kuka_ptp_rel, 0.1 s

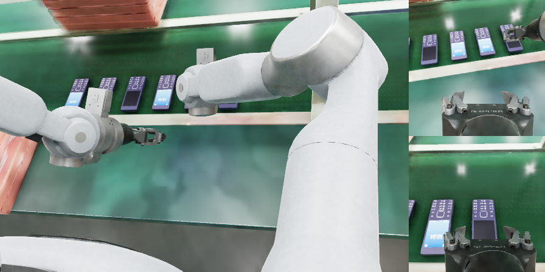R joints -163 -86 83 67 143 2 44, 670 4 38, 62 0 -79, 0 -100 0, 74. L joints 125 65 -46 -121 -148 -18 -26, 468 160 122, 54 -10 -84, -18 -98 0, 75. Camera -2 -214 863, 51 26 -82, 14 -97 -22

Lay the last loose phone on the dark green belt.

R: PTP_REL {A1 0.49, A2 0.55, A3 -0.71, A4 1.14, A5 -0.42, A6 0.47, A7 -0.71}
R: GRIP(74.7)
L: GRIP(74.9)
